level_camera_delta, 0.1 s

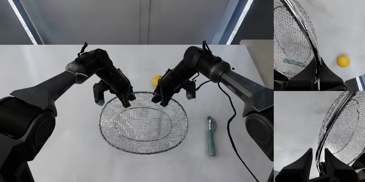R 71 583 380, -46 89 -4, -22 -16 -96, 26. L -20 585 383, 44 90 1, -22 9 97, 6. Camera 714, 0 82 57, 100 0 0

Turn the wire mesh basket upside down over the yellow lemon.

R499500505501500501484 L500500500500500500494
